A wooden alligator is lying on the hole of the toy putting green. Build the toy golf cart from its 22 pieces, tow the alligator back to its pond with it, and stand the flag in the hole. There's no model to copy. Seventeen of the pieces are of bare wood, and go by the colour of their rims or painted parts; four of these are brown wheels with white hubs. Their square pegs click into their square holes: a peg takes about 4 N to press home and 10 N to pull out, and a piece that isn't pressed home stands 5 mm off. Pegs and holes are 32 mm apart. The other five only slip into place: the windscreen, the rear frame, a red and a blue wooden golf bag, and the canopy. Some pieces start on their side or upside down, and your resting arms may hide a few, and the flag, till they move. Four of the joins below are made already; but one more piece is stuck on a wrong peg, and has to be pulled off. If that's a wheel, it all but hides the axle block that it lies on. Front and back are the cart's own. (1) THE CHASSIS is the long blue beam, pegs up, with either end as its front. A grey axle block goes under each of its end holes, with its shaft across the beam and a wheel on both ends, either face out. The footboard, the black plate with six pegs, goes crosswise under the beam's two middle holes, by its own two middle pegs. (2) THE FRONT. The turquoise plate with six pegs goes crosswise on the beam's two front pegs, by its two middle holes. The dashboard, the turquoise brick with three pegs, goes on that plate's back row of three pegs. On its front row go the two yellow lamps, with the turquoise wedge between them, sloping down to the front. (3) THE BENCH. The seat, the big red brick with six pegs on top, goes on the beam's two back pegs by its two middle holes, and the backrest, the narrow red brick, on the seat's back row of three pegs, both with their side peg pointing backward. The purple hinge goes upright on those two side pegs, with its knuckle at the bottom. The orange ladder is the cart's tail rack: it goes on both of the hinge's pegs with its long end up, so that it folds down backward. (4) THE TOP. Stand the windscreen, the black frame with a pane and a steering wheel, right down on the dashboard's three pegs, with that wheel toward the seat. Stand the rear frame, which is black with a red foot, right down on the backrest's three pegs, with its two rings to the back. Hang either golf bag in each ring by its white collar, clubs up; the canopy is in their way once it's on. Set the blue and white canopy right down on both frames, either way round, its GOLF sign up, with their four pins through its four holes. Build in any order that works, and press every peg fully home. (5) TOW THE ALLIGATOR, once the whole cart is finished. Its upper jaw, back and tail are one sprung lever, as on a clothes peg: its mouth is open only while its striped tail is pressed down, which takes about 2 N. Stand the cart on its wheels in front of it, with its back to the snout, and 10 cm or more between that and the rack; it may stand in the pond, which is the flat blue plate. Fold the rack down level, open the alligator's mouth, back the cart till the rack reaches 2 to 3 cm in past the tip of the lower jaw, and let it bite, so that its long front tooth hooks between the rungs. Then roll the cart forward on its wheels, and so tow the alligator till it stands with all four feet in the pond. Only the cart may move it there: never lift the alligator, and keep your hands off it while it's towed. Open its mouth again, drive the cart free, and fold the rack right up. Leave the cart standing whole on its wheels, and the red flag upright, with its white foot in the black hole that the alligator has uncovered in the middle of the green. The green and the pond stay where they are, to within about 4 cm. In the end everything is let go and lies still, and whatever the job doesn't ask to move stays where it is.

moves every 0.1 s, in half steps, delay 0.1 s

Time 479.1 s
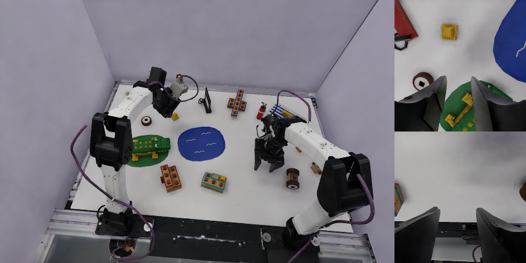C556 R574700344496600502599504486051 L470692412534585540566510425038

R594490524518470500500 L524544555485510494500
R594490524518470500500 L523548551483510494500
R592492524518470500500 L521550546481512494500
R590492523520468500500 L513532526485510494500
R588492525520468500500 L504518500486506495500
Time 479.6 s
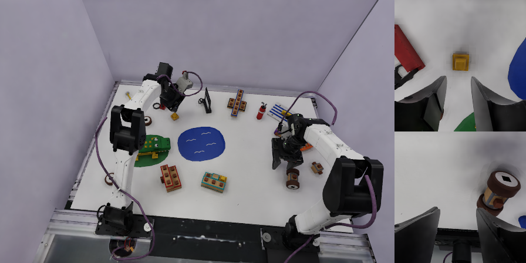C556 R593701347497600507600503496051 L476702427536586535562505422038

R588494525520468502500 L496502477486504495500
R586494527520468502500 L500490482492504495500
R585496529520468502500 L499488486494504495500
R585498531518468502500 L499488490496504496500
R587502535518468502500 L499488492496502496500
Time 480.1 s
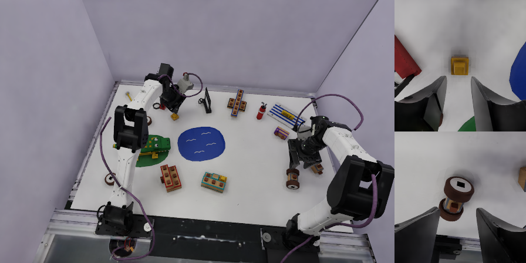C556 R611702348496599512600503507051 L475704425537588530561501421038

R590498542520470502500 L500486496
R586494545522470500500 L502488500
R564488543520474500500 L502492500
R552490540520476500500 L502496500
R546490537518480502500
